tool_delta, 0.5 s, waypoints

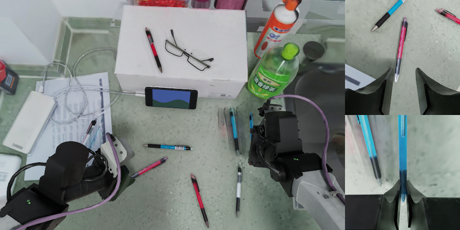R 224 742 133, -3 90 44, 100 7 -7, 8. L -113 680 68, 68 65 35, 60 -21 -77, 35. Camera 760, 0 95 31, 100 0 0

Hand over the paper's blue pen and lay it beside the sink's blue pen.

R498511501493502497492 L490496510502506524501
